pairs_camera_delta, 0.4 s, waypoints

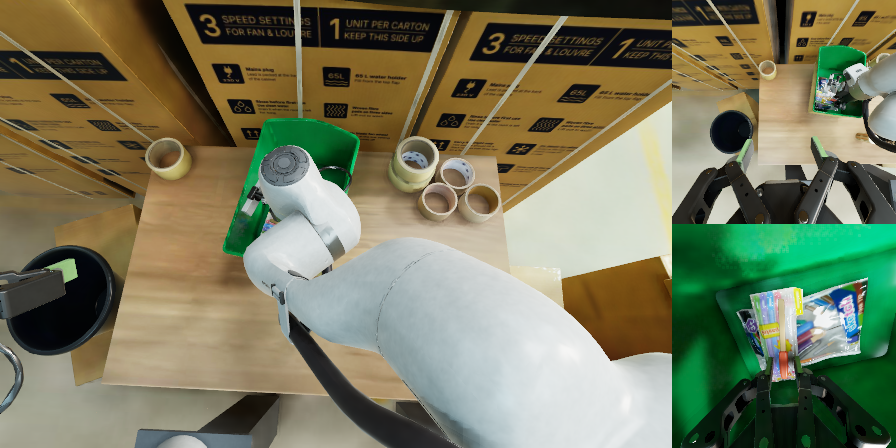R -70 22 777, 0 30 95, 38 -88 28, 32. L -363 52 399, 1 -20 98, 100 1 -1, 86. Camera 796, 0 -31 -95

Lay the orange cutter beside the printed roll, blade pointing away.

R: position x=+0 y=+0 z=+0 rotation rx=+0.0 ry=+0.1 rz=-0.2 grip=-32 | L: position x=+0 y=+0 z=+0
